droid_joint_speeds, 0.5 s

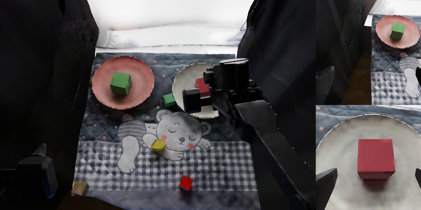R joints 10 127 99 -21 0 0, 573 -150 91, 65 11 -75, 17 -99 0, 86. L joints -1 68 73 -44 1 -1, 346 244 288, 77 -2 -64, -1 -100 2, 86. Camera 231 0 702, 44 0 -90, 0 -100 0

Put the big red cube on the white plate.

[0.00, -0.27, -0.12, -0.15, 0.00, 0.00, 0.00, 0.00, 0.00, 0.00, 0.00, 0.00, 0.00, 0.00]
